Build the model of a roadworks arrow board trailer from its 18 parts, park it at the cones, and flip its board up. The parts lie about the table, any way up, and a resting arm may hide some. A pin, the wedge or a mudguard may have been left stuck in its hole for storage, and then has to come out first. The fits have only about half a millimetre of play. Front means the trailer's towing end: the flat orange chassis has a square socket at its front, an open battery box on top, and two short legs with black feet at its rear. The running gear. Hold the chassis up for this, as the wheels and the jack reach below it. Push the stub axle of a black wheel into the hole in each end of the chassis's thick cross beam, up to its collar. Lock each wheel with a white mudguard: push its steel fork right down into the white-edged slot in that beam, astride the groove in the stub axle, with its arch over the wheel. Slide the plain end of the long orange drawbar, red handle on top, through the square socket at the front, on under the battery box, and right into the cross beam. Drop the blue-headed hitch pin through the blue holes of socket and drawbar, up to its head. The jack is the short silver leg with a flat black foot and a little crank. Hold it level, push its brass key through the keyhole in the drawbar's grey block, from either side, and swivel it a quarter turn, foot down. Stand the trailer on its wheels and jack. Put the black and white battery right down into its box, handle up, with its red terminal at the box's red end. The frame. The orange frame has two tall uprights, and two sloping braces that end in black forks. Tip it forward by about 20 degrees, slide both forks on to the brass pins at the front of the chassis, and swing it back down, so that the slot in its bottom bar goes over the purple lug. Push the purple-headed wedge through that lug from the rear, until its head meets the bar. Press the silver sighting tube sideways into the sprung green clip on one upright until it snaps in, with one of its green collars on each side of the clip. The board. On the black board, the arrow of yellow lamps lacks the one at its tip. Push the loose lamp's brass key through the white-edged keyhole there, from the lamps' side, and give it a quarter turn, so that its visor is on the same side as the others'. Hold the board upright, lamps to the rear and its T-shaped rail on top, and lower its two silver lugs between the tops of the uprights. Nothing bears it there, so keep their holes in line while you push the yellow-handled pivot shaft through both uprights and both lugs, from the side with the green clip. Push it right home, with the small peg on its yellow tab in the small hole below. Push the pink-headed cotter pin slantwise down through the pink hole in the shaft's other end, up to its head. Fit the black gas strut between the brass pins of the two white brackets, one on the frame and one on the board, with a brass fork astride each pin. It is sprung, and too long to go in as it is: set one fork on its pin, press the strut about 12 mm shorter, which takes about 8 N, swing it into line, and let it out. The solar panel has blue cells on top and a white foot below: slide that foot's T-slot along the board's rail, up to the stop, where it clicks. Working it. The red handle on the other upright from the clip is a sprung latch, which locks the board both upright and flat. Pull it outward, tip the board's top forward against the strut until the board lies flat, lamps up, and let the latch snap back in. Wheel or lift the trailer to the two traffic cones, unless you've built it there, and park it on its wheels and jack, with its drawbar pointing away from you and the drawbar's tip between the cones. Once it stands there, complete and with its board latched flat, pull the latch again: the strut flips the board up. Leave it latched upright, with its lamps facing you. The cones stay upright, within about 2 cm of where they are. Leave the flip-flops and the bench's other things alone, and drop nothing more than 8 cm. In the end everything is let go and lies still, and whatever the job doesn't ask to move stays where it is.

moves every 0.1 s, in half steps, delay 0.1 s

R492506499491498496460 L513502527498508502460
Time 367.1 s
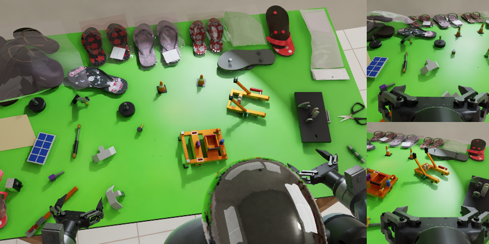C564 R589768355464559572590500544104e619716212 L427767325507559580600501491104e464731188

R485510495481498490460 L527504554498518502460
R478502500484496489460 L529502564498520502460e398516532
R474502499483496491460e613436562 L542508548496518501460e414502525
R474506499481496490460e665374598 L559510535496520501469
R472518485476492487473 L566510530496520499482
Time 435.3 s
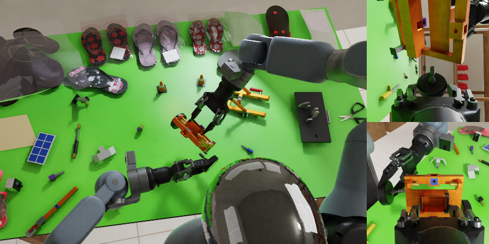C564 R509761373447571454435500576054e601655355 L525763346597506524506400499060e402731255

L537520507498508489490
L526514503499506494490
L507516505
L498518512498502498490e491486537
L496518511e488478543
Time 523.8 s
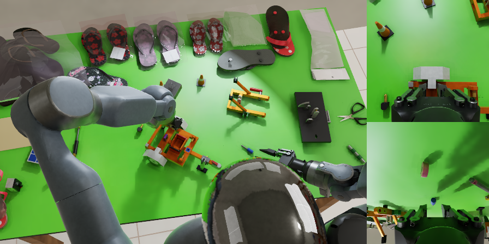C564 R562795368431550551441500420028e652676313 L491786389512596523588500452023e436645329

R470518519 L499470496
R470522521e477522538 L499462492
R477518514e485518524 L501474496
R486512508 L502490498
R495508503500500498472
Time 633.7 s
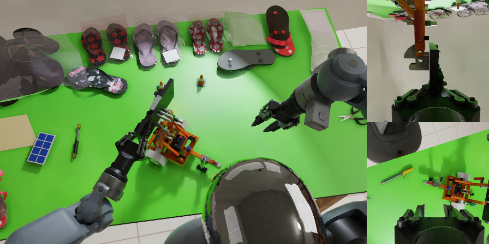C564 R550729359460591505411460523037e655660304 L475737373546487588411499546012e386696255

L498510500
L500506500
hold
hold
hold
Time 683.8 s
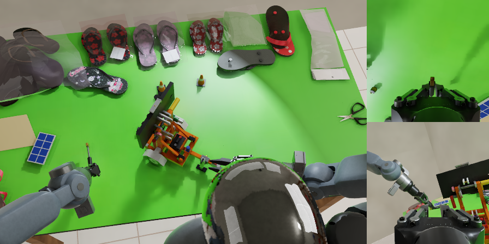C564 R517748340401503517517530594023e651679316 L427783351494587549406511468013e385664258

R496498497 L551480475487484494490
L570470474487486494490
L546480484493492497490
L546482484491492496490
L555478478487484495490
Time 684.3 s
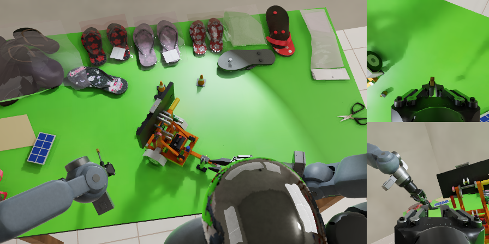C564 R517748340401503517517530594023e651679316 L438778344492592537412511454013e386659267

L569468480489486494490
L548480484493492497490
L545480488491490496490
L557478480487484494490
L566470486489486494490
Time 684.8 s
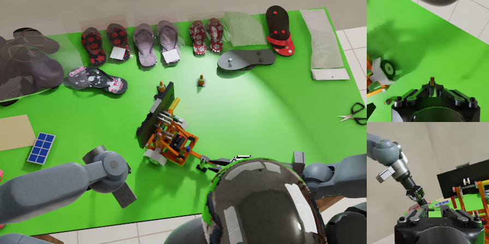C564 R517748340401503517517530594023e651679316 L452772340492596526420509441013e391654280

L543482488491492496490
L544480492493490497490
L556476486487484495490
L567470488487484494490
L539480497493490497490
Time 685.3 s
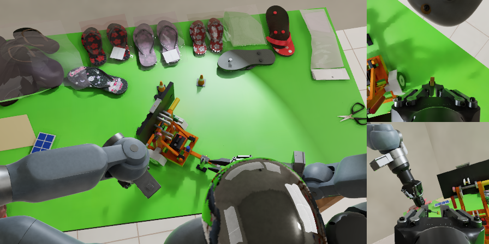C564 R517748340401503517517530594023e651679316 L467766335494599514429505430013e397650293

L540480495493490497490
L555476488487482494490
L567470492487482494490
L537482499493490497490
L538482501493490497490
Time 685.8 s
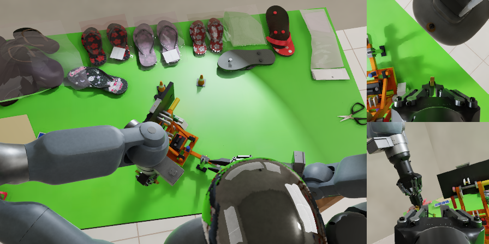C564 R517748340401503517517530594023e651679316 L478761333497600504438502422013e403649303

L556476492485482495490
L565470500487482494490
L563470501487482494490e539478534
L563470500483480493490e543472532
L553472510489482494490
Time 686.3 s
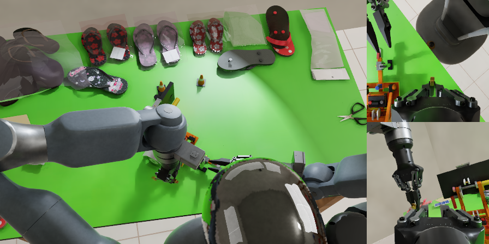C564 R517748340401503517517530594023e651679316 L494754330503599488452491413013e411647311

L554472514487480494490
L563470510483478493490e542480528
L548478513487482494490e539468518
L536480525489482496490
L536480523487480495490
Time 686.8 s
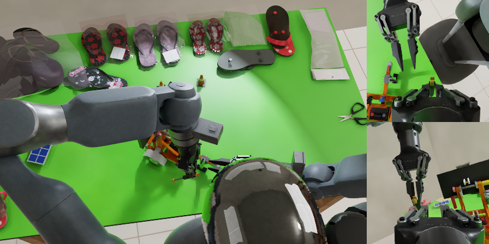C564 R517748340401503517517530594023e651679316 L507748332512596477467482407013e420642317

L536482523487482494490e528482511
L522488514493490495490e526468503
L506494523496492499490
L504494521494490499490
L506496523493490497490e522476500
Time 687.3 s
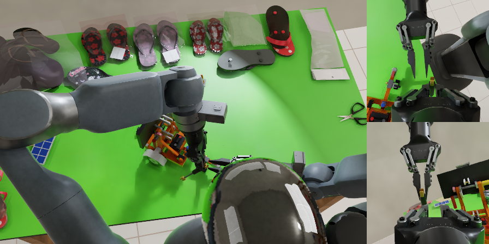C564 R517748340401503517517530594023e651679316 L513745337519594471477475406013e425639319

L505498517493492497490e529466499
L500496520498494500490
L501496514498494500490
L502496511496496499490e525472498
L502498509496496499490e533466498
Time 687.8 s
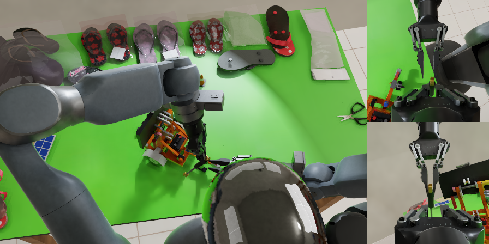C564 R517748340401503517517530594023e651679316 L514744340523591467481470406013e429635320

L499498516498494500490
L500498510
Le514486499
Le515484497
hold
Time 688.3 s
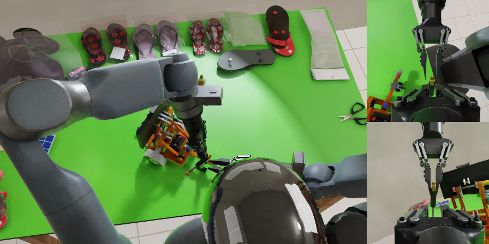C564 R517748340401503517517530594023e650679317 L514744342524591466483470406013e433631319

hold
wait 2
R487500504
R475502505
R479500502
R484498501
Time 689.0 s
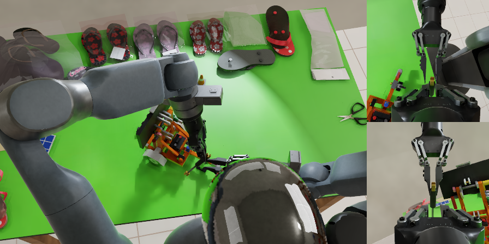C564 R513748340401503517517530594023e649680320 L514744342524591466483470406013e434630319

R483498503
R481498503
R486500501
R487500502
R489500502
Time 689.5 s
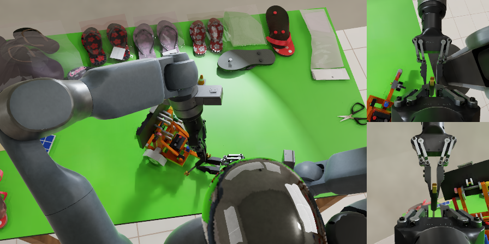C564 R510748341401503517517530594023e646681323 L514744342524591466483470406013e434630319

R489500502
R489500502
R491502502
R496500501500500500477
R500500502502500500477
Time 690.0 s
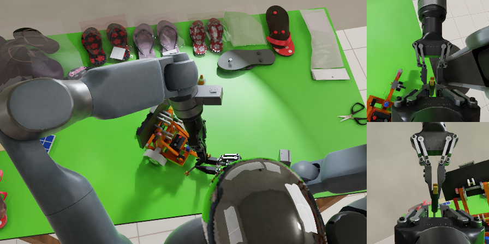C564 R507748341401503517517530594014e645682325 L514744342524591466483470406013e434630319

R500500502502500500486
R500500502500500500488
R500500502500500500488
R500500502500500500488
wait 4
L500500500500500500519
L500500500500500500519
L500500498500500500515
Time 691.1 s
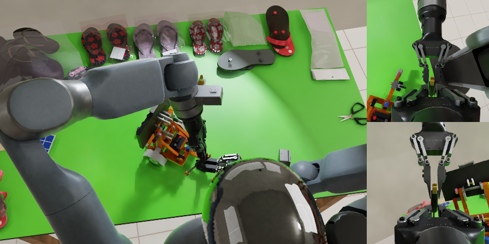C564 R507748342401502517517530594013e645682325 L514744342524591466483470406027e434630319

hold
hold
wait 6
L500492502
L497484504
L496472509
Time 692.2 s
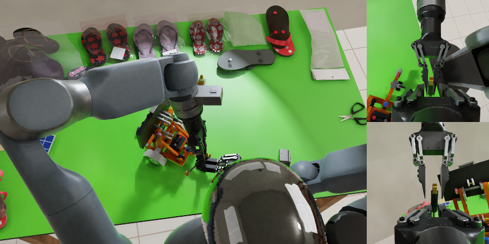C564 R507748342401502517517530594013e645682325 L514742342524591466483470406030e434628318

L494464513e517466483
L493460517e520462479
L489462516
L464482506505492497500
L439502499509484494500
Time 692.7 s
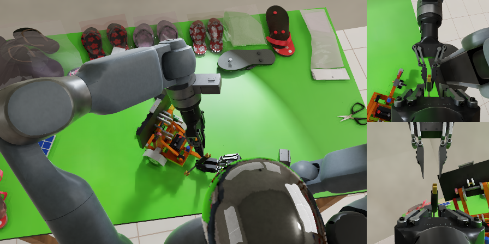C564 R507748342401502517517530594013e645682325 L511733345526591469485472405030e432623312

L429514489507482493500
L434518486508482491500e436496437
L433522490510478490500e437500431
L443520491507482493500
R489502526504506489490 L449524492508482491500
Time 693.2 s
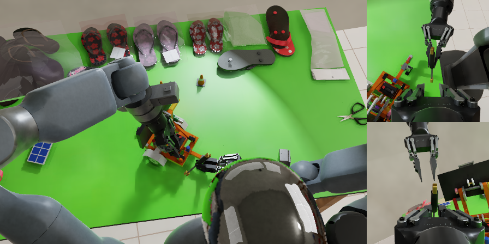C564 R507748342401502517517530594013e645682326 L494738344538591482501481402030e415625296

R478504553508512479490 L443530500510476490500
R478486541509510485490 L456524494506482491500
R475490538509510485490 L462526497508482491500
R472498554510514478490 L450532505512476490500e449538434
R475490536509508485490 L464528495505484493500e468524453
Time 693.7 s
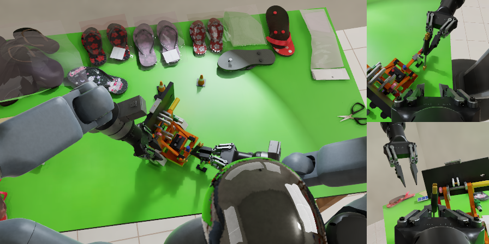C564 R503751355407521530534519592013e643679328 L481745345548588500520490402030e401633282

R475492534508508487490 L470526498508484491500
R476508554510512478490 L459532511512476488500
R479494539509508485490 L470528498506482491500
R479496539508510487490 L475526502508484491500
R476512552508514479490 L467532512512476490500
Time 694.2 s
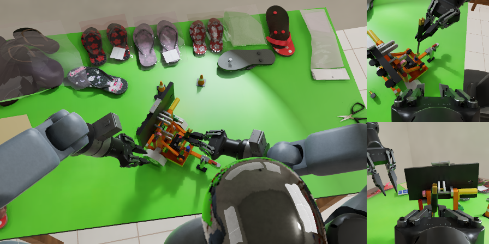C564 R498753366414532540544507589013e636677336 L473750347553583516534496406030e391644268

R477500538507508485490 L475530502505482493500
R468504529505502495490 L483528505508484491500
R456518528 L473536515514476488500
R470514519 L472548511513470486500
R492504509 L481544515513470484500
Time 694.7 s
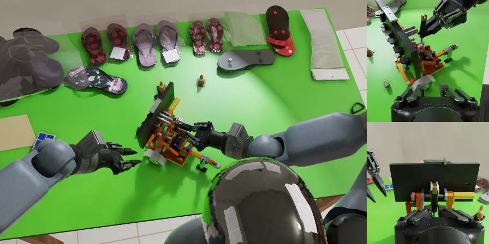C564 R490755374418536544547500588013e628677344 L465760351555575537554501416030e386658255

L489544516513472484500
L493548515511472486500
L503548519510472488500
Re493490507 L512546521513472486500
Re491490506 L531546520511472486500
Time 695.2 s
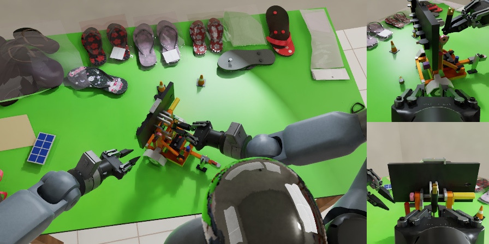C564 R490755374418536544548501588013e626677344 L464769359551560562575504434030e385668257

L543550520509472485500
L561540520508480489500
L560534515505486493500
L554520516505488493500
L537516509501492494500
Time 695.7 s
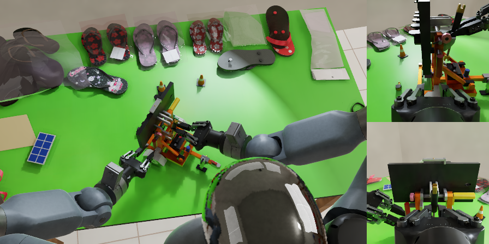C564 R490755374418536544548500588013e626676345 L476777366542550576587501451030e388671282

L524516511
L513516519
L509516520
L507514518
L506510513
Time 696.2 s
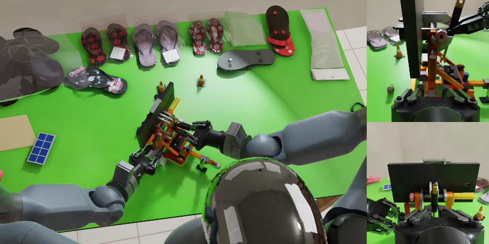C564 R490755374418536544548500588013e626676345 L480780369542550576588500452030e391676291

L504508511e503512507
L502508509
L502508509
L505508507
L507508507
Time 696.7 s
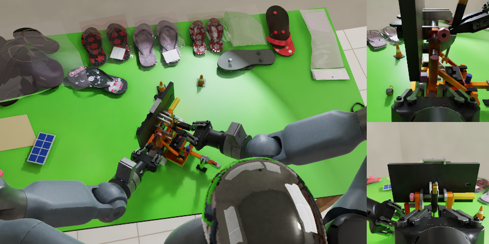C564 R490755374418536544548500588013e626676345 L481782372542550576588500452030e392677293

L503506505500500500470
L500504502500500500470
L500502502500500500482
L500502500500500500486
L500502500500500500486
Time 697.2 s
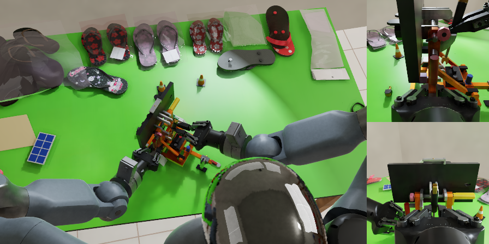C564 R490755374418536544548500588013e625676345 L482782373542550576588500452015e393678294

L500502500500500500486
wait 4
R500506500
R498510500
R500514502
R500516500500498498490
R500516500
R498516500
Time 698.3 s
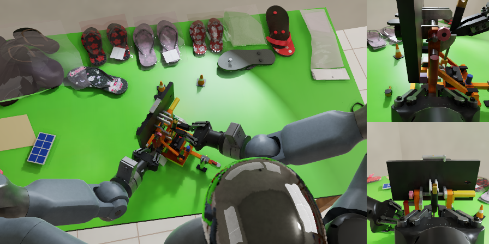C564 R490757375418536544547500588013e624677346 L482782373542550576588500452015e393678295

R498516500
R498514500
R500508498e491496506
R500504498e493494505
hold
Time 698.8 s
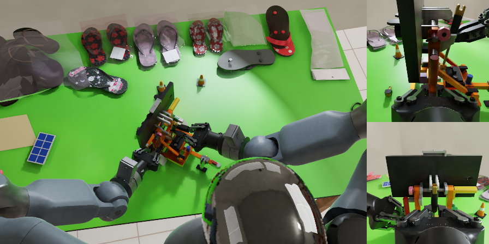C564 R489760375418536544547500588013e623678347 L482782373542550576588500452015e393678295

hold
hold
R498506500
R498512500
R498518500
R498518500
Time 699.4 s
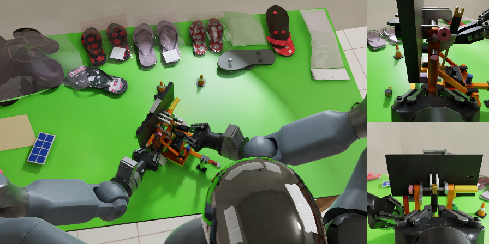C564 R489761375418536544547500588013e622678348 L482782373542550576588500452015e393678295

R498516500
R500520500
R502520498500498500490e484496511
R502522498e481494513
R500524498 L502502498
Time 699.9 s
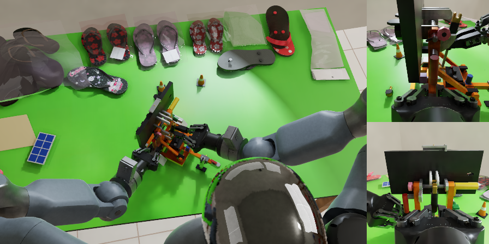C564 R488763375417534544546500589013e619679349 L481782373541550576588500452015e393678295

R500520498 L502502498
R502516498 L505502497
R503512496 L505502497
R503512496 L505502497
R503512496 L505502497
R503512496 L505502497
R503510496 L505502497
R503510496 L505502497
R503510496 L505502497
R503510496 L505502497
R503510496 L505502497
R503510496 L505502497
R503510496 L505502497
R503510496 L505502497
R502514498500500498490 L505502497
R500518500502500500490 L505502497
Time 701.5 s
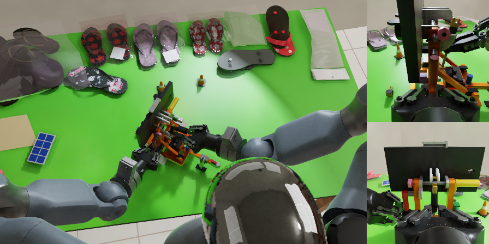C564 R488764376417534544546499589013e618679350 L481782373541549577588500453015e393678295

R500516500 L505502497
R502514500 L507502495
R502510498 L507502495
R502510498 L507502495
R502510498 L507502495
R502510498 L507502495
R502510498 L507502495
R502510498 L507502495
R502510498 L507502495
R502510498 L507502495
R502510498 L507502495
R502510498 L507502495
R502508498 L507502495
R500510500496500491490 L507502495
R495510503491500482490 L507502495
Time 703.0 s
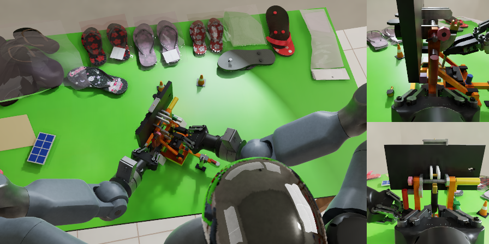C564 R487766376417535544546499589013e616679351 L481782373541549577588500453015e393678295

R493508505490500480490 L507502495
R493506505490498480490 L507502495
R496504501494498489490 L507502495
L507502495
L507502495
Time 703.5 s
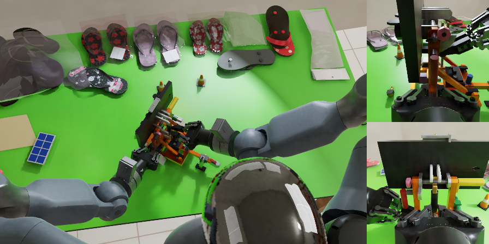C564 R486767377422548540546499589013e614673352 L481782373541549577588500453015e393678295

L507502495
L507502495
L507502495
L507502495
L507502495
L507502495
L507502495
L507502495
L507502495
L507502495
R502498500500502500490 L507502495
R502492500 L507502495
R502490500 L507502495
R500488500 L507502495
R500490500 L507502495
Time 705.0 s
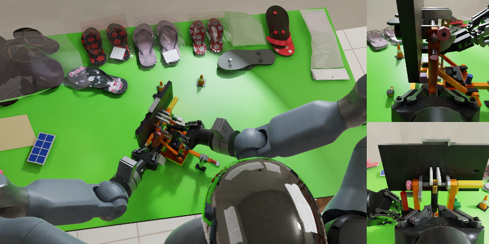C564 R486765377422548541546499589013e615672352 L481782373541549577588500453015e393678295

R502488500 L507502495
R502488500 L507502495
R500488500 L507502495
R500492500 L507502495
L507502495
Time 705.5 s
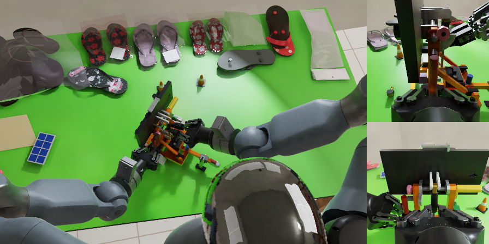C564 R486762377422548541547499589013e615671351 L481782373541549577588500453015e393678295

L507502495
L507502495
L507502495
L507502495
L507502495
L507502495
L507502495
L507502495
L507502495
L507502495
L507502495
R502502500500500500514 L507502495500502500519
R502502500500500500514 L507502495500502500519
R502502500498500500511 L505500495498502500516
L502498498500500500505
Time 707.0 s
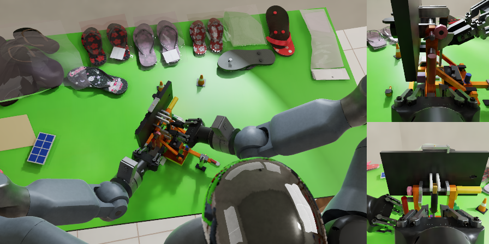C564 R486762376422548541546500589025e615671351 L482783373542550576588500452032e393678295

hold
R501498504 L503498496
R501500504 L502498498
R502500502
hold
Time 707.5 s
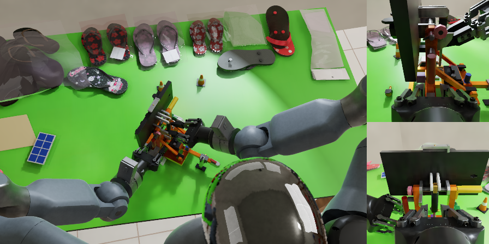C564 R486762377422548541546500589025e616670351 L482783373541550576588500452033e392678294

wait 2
R507494497 L499492494
R511488496 L496488489
R516482489 L490478480
R521478484 L487472473
R524474482 L477468461
R521474484 L466468453496500499500
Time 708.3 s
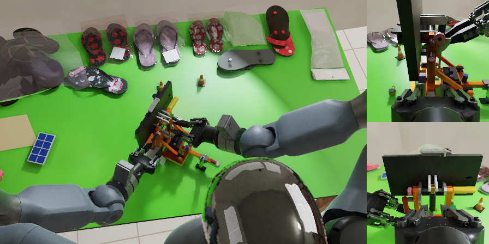C564 R490757375423548541547500588025e620668348 L478777367541549576588501452033e389674284

R512484488 L448480462492496501540
R503496493 L439484477491496502540
R499500496 L434488484491494502531
L431490487493494503512
L431494489493494503500e496524381
